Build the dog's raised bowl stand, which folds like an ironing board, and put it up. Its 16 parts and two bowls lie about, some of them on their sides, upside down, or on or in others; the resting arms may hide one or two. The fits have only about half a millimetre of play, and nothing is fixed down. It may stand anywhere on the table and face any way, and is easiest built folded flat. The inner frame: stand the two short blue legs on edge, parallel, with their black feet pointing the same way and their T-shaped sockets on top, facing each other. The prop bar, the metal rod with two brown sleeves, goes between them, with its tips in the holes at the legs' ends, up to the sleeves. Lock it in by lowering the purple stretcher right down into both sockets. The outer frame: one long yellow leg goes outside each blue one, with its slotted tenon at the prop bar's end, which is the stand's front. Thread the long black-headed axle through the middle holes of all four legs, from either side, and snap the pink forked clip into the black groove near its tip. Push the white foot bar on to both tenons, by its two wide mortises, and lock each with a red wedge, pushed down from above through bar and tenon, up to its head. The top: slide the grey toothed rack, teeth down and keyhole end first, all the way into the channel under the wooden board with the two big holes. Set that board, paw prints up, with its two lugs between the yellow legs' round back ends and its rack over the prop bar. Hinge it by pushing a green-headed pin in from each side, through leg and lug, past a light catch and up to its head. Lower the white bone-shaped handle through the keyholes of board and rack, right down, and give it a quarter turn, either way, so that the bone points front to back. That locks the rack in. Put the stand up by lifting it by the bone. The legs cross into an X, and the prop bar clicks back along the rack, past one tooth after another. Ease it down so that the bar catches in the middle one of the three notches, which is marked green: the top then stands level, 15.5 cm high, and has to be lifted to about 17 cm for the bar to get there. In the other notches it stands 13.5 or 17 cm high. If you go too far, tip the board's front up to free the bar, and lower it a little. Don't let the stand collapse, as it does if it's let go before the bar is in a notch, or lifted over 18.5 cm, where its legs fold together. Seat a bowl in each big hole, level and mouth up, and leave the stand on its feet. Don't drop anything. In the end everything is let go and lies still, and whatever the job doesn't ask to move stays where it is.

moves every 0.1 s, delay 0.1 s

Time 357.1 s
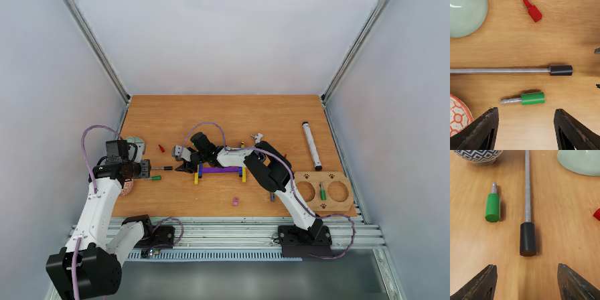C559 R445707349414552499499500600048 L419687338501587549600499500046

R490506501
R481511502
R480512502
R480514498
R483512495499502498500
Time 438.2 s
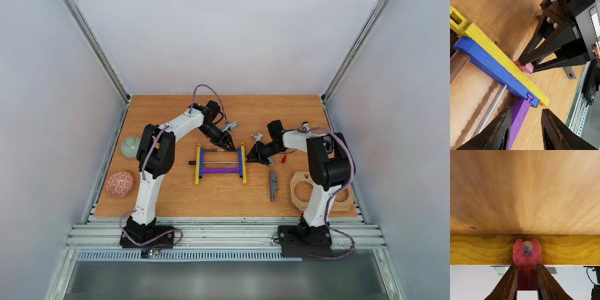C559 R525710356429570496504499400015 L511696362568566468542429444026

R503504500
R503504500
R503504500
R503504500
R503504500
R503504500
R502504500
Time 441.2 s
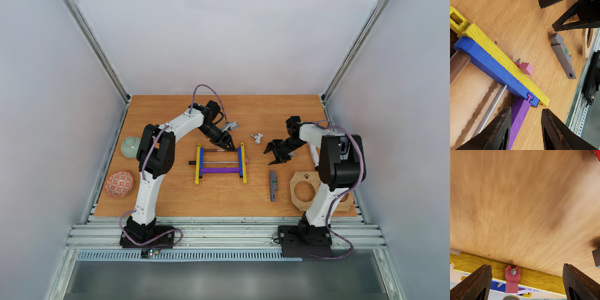C559 R552710358451587500534519408056 L511696362568566468542429444026

R538478514523482483500
R538479514523482483500
R538481511522482482500
R539483511522482482500
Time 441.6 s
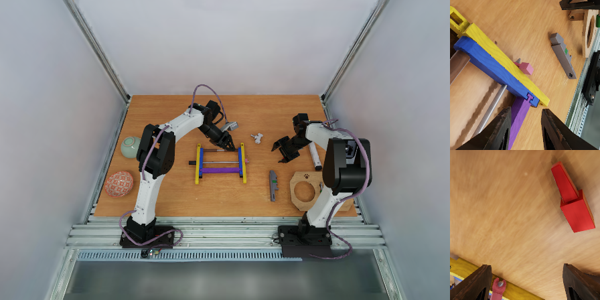C559 R561708360462592507549526417056 L511696362568566468542429444026

R539484512523482482500
R539483515524482482500
R539482516525482482500
R539481518525482482500
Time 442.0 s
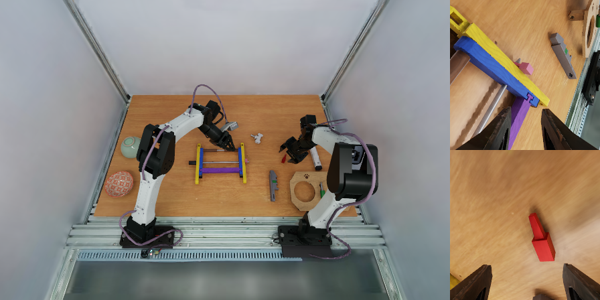C559 R573709361475595517568529433056 L511696362568566468542429444026

R538480519525482481500
R539480521525482481500
R538479521526481481500
R539478522526481481500
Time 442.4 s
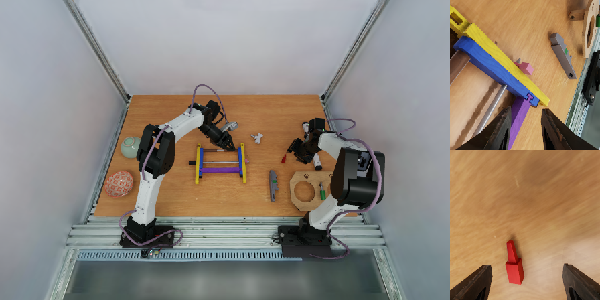C559 R582709362484595528582529450056 L511696362568566468542429444026

R539477522527481480500
R539476523527481480500
R538475524527481479500
R538473525527481479500
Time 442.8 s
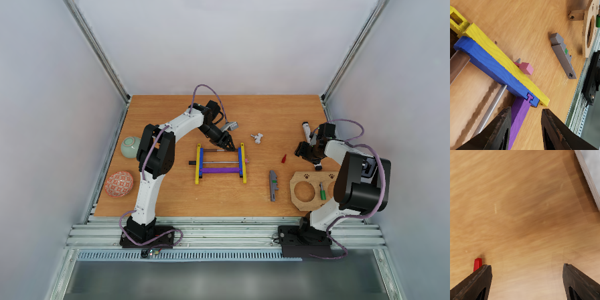C559 R591710363491591540591524466056 L511696362568566468542429444026

R528473523523485484500
R525471523522486485500
R522471522522486487500
R522471521521487487500
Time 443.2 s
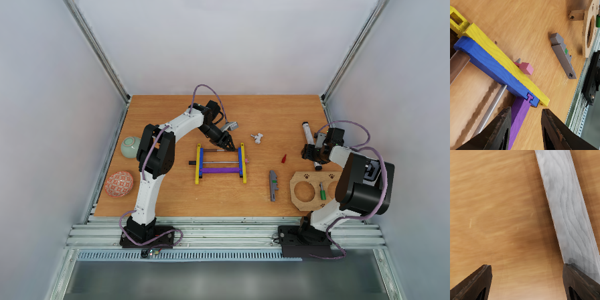C559 R600710365496585552597515483056 L511696362568566468542429444026

R518473518518490489500
R516473517517492490500
R514474516516492491500
R514475515515493492500
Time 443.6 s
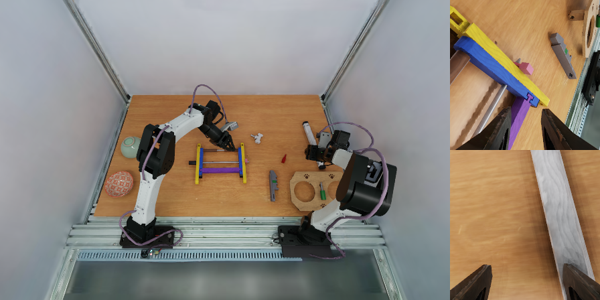C559 R604709367498581559599509492056 L511696362568566468542429444026

R515475515515493492500
R513476515514493492500
R513478514514493493500
R510480513512494494500
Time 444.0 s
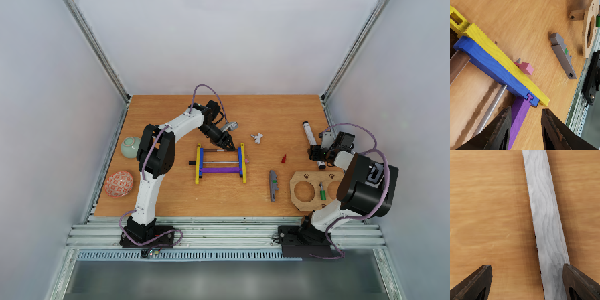C559 R608707368499577564600504497056 L511696362568566468542429444026

R507481512510495495500
R504483511509496497500
R503484510508497498500
R503485509507498498500
